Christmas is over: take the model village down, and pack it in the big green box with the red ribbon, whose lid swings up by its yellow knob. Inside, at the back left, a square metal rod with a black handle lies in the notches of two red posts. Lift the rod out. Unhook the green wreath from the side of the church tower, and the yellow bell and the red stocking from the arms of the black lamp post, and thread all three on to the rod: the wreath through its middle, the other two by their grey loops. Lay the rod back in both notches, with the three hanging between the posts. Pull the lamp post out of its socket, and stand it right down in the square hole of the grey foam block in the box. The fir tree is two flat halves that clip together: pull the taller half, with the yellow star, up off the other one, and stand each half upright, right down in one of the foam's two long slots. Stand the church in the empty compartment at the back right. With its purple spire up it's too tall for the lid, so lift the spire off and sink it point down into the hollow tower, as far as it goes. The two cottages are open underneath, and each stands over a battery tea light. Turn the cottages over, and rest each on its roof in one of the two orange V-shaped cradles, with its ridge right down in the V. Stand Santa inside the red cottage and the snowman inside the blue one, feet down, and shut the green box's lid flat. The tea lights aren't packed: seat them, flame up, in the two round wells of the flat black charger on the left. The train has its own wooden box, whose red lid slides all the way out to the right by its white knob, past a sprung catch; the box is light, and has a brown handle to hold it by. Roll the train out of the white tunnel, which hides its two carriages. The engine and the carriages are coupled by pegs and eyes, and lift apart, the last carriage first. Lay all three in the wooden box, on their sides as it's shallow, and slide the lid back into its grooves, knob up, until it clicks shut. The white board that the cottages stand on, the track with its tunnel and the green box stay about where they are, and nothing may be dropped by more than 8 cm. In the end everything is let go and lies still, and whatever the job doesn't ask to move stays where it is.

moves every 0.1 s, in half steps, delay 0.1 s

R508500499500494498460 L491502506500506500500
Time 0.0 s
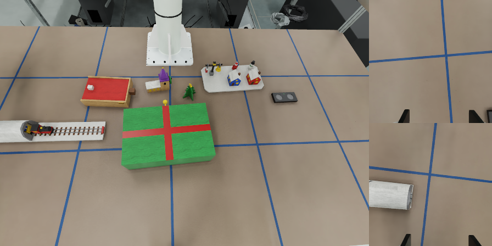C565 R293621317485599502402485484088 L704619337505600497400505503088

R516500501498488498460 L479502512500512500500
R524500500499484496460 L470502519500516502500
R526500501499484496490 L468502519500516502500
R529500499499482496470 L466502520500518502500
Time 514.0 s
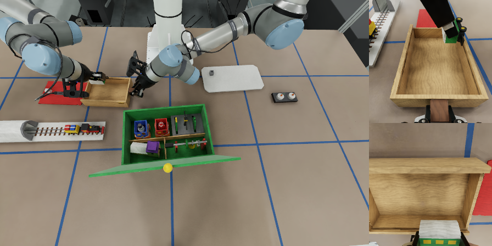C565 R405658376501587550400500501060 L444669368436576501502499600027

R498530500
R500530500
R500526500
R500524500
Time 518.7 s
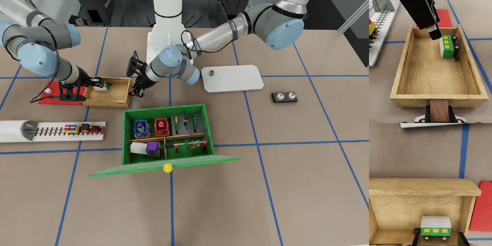C565 R403658367500593537400500500061 L444669368436576501502499600027

R482476452455500500500
R484480456458500498500
R484484456456498498500
R484486456454498498500
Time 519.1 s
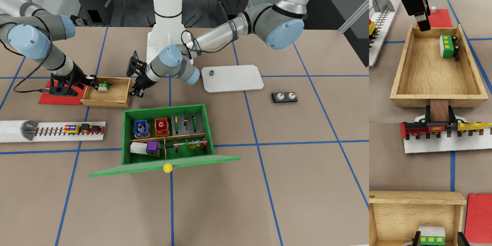C565 R401656361500598519400500500060 L444669368436576501502499600027

R485488461458498498500
R485488459456500498500
R484490456453500500500
R485492461458500498500
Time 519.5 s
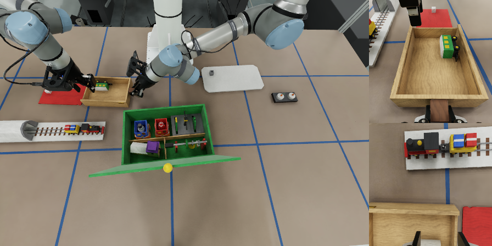C565 R399655356501600501400501499060 L444669368436576501502499600027

R485492459456498498500
R484494456454498498500
R485494461458498498500
R485494459456498498500
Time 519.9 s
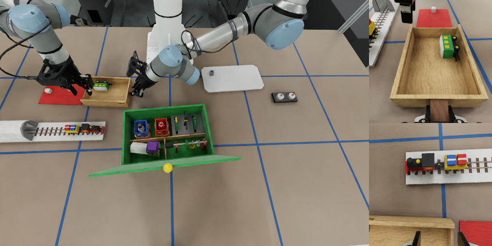C565 R397654350501598482400501498060 L444669368436576501502499600027

R484496456453500500500
R485496461458500498500
R485498459455500500500
R483500458455498500500
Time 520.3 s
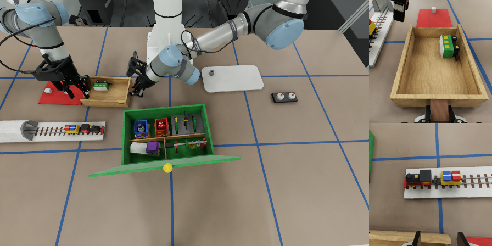C565 R395654345502593464400501498060 L444669368436576501502499600027

R483502460460498499500
R481506460458498498500
R481508460458498498500
R481510462458500498500
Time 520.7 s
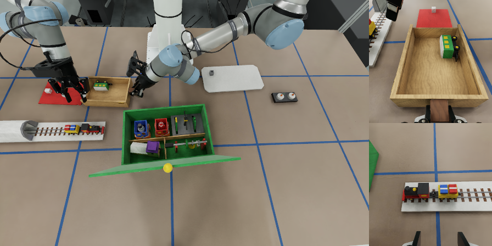C565 R393654340503585448400501497060 L444669368436576501502499600027

R482514464460500499500
R484514467462500499500
R485516469465500500500
R487514473469500500500
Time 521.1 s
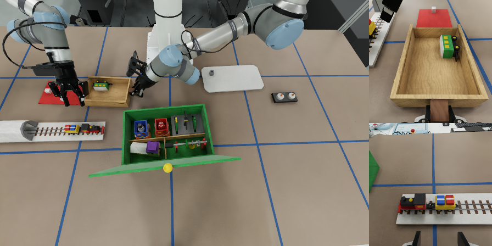C565 R391656336503575434400501497060 L444669368436576501502499600027

R488512477476500500500
R489512480478500500500
R493510480480498500500
R493510482480498500500
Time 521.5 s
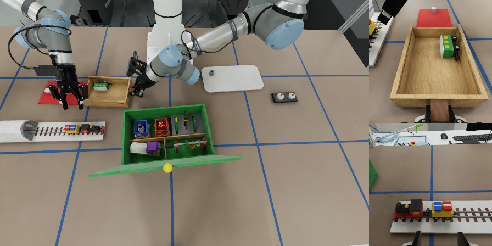C565 R390658333503568427400500496060 L444669368436576501502499600027

R495510483482498501500
R495510485484500499500
R494508487484500499500
R496508487486500499500
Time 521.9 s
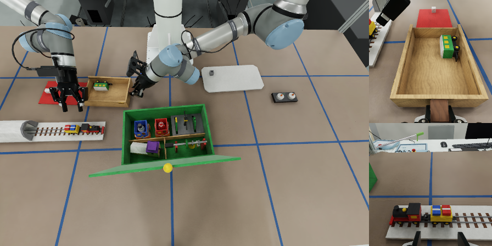C565 R389659331503562422400500496060 L444669368436576501502499600027

R496506489488500500500
R496506489488500500500
R497504493492500501500
R497504493492500499500
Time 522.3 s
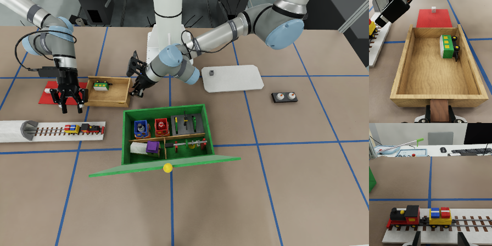C565 R389660330503558419400500496060 L444669368436576501502499600027

R499504494494500499500
R499504494494500499500
R499504494494500499500
R499504494492500501500
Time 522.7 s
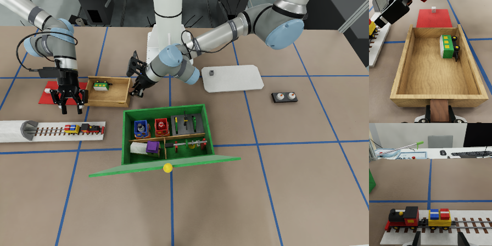C565 R388660329503556417400500496060 L444669368436576501502499600027

R497504493492500501500
R497504493492500501500
R497504493492500501500
R497504493494498499500
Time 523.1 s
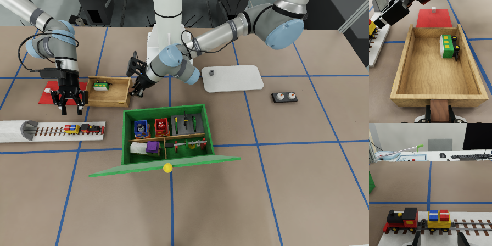C565 R388661328503553415400500496060 L444669368436576501502499600027

R499504494494498499500
R499504494494498499500
R499502496494500501500
R499502496
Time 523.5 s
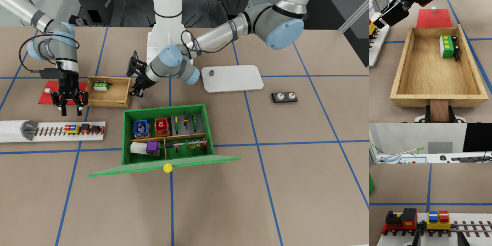C565 R388661327504551414400500495060 L444669368436576501502499600027

hold
hold
hold
hold
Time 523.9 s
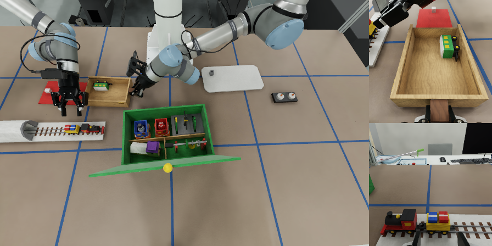C565 R387661327504550413400500496060 L444669368436576501502499600027

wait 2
R501504492
R501510484
R500512476
R499514471
R498512475
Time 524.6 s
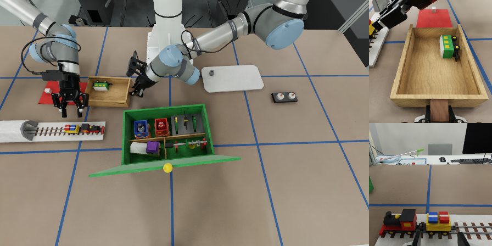C565 R388663325503550413400499496060 L444669368436576501502499600027

R500510476
R500510478
R500510478
R500508480
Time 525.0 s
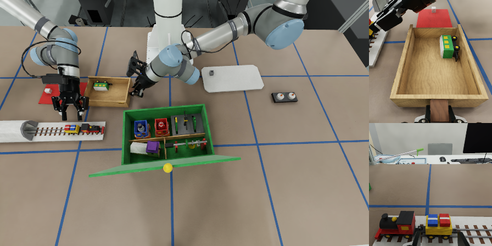C565 R388664323503550413400499496060 L444669368436576501502499600027

R500508480
R499508482
R501506484
R501506486
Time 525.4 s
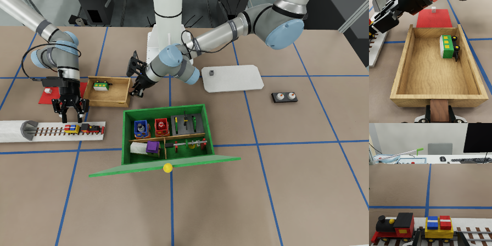C565 R388665320503550413400499496060 L444669368436576501502499600027

R501504486
R500504488
R500504488
R500504490
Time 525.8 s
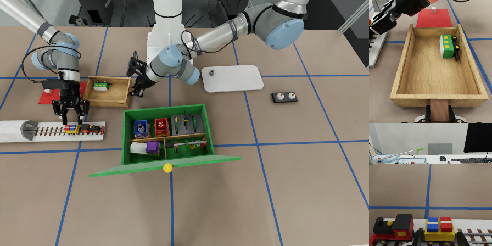C565 R388666319503550413400499496060 L444669368436576501502499600027

R500504490
R500502490
R499502492
R499502492
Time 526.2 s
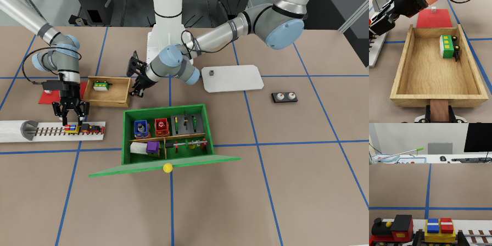C565 R388667318503550413400499496060 L444669368436576501502499600027

R499502492
R499502492
R500502490
R500502490
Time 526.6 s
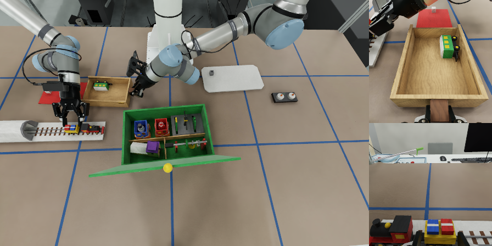C565 R388667317503550413400499496060 L444669368436576501502499600027

R500502490
R499502492
R499500494
R499500496
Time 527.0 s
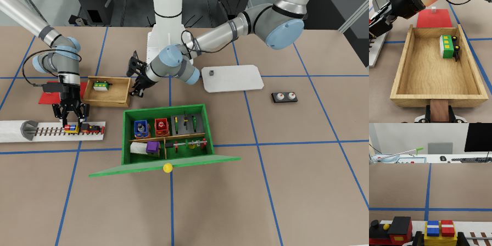C565 R388668316503550413400499496060 L444669368436576501502499600027

R498500498500500498460
R498498498500500498460
R498498498500500498460
hold
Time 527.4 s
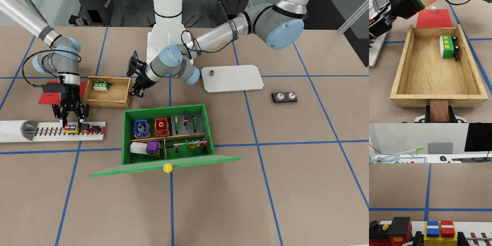C565 R388668316504550413400500496049 L444669368436576501502499600027

R498500500500500500460
R498500500500500500460
R498500500500500500460
hold
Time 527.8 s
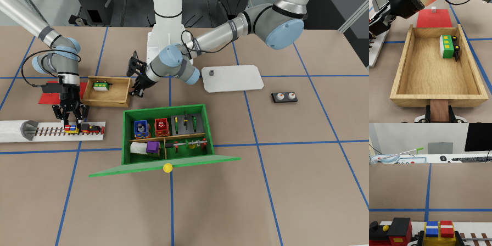C565 R388667316504550414400500496049 L444669368436576501502499600027

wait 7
R502484500
R502466500
R502448500
R502436500
R502412502
R502390502
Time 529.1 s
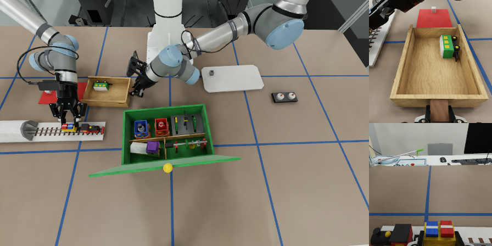C565 R388661316504550413400500496049 L444669368436576501502499600027

R515394519516500501490
R526406535530500501490
R532436545538500501490
R534460549540502501490
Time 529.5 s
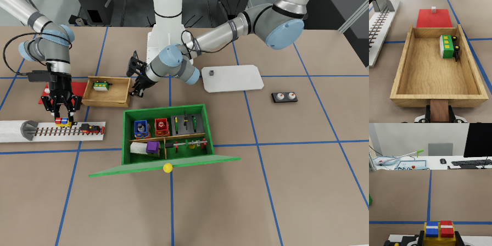C565 R389650318503556417400500496049 L444669368436576501502499600027

R534478549541502499490
R529488542535502500490
R527494540535502500490
R527496540533500500490
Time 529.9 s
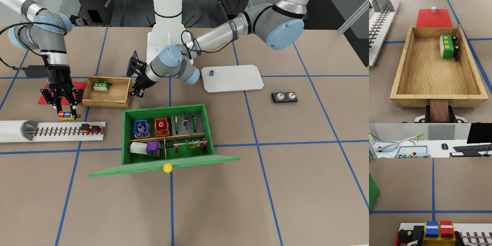C565 R393647324503569428400500496049 L444669368436576501502499600027

R531498540535500498490
R530498536531500500490
R530498536533500500490
R530498538533502500490
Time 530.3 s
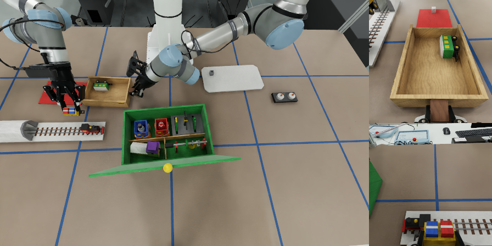C565 R396648328502578438400500497049 L444669368436576501502499600027

R531498540535502500490
R528498536531502500490
R530498538531500500490
R530496538531500500490
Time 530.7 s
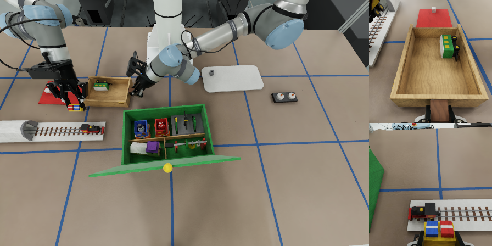C565 R399648333502586449400500497049 L444669368436576501502499600027

R531496540533500500490
R530496536531500500490
R530496536533502500490
R532498538533502500490
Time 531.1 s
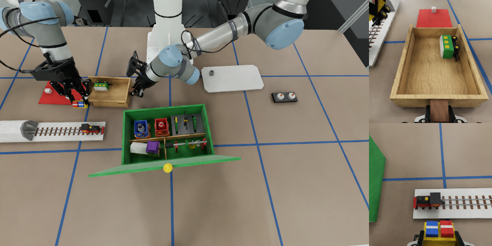C565 R402648337501592461400500498049 L444669368436576501502499600027

R531498540535502500490
R530496536531500500490
R530496538531500500490
R530496538533500498490
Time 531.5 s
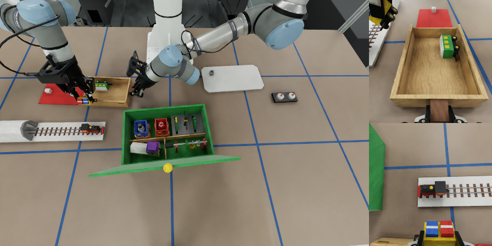C565 R405648342501596474400500498049 L444669368436576501502499600027

R531496540535500498490
R528498536531502500490
R528500538533502500490
R528500538533502500490
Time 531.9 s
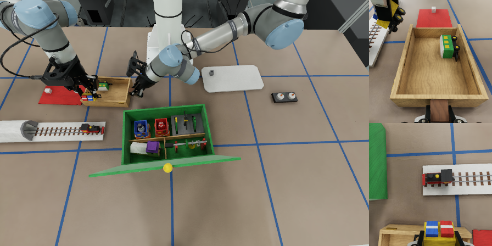C565 R409648347501599487400501499049 L444669368436576501502499600027

R529502540535500500490
R528502536531500500490
R528502536531500500490
R528504538533502500490
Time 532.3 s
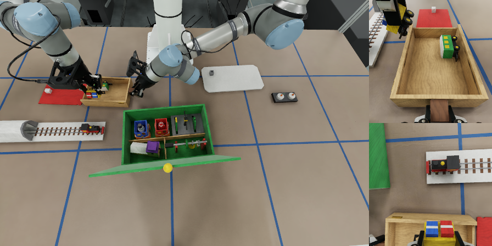C565 R412648351501600500400501499049 L444669368436576501502499600027

R530504538533502500490
R528504536530502501490
R528506536530500501490
R526506535530500501490
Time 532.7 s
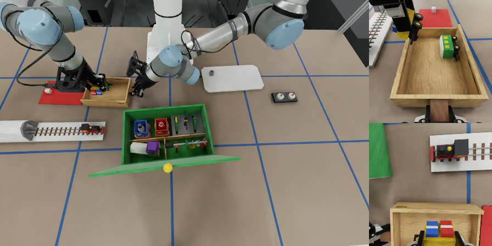C565 R415649356501599514400501500049 L444669368436576501502499600027

R526508535531500500490
R524508533529500499490
R521506528524502500490
R520506524522502500490
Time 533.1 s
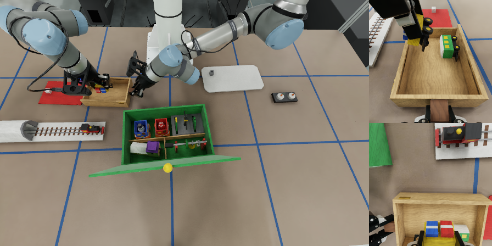C565 R418650360500597526400500500048 L444669368436576501502499600027

R518504522520502500490
R518504522518500499490
R517504519518500499490
R515504519516500501490
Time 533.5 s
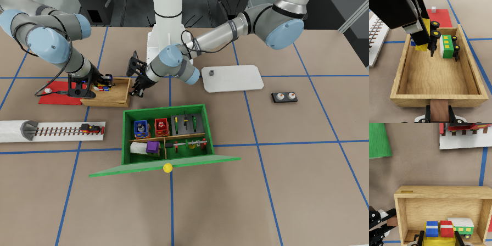C565 R420651363500594534400500500048 L444669368436576501502499600027

R513504517514500501490
R514504515514500501490
R512502514512500500490
R512502512510500500490
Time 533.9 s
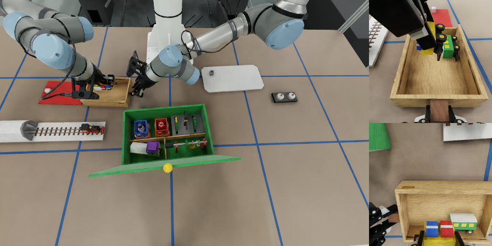C565 R421651365500592539400500500048 L444669368436576501502499600027

R508502510508500499490
R508502510508500499490
R508502510506500499490
R509500508506500499490
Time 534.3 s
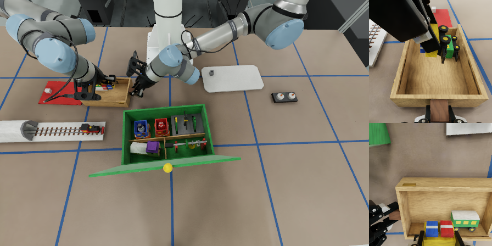C565 R422651366500590543400500500048 L444669368436576501502499600027

R509500508506500499490
R507500507506500499490
R507502507506500499490
R507502507506500501490
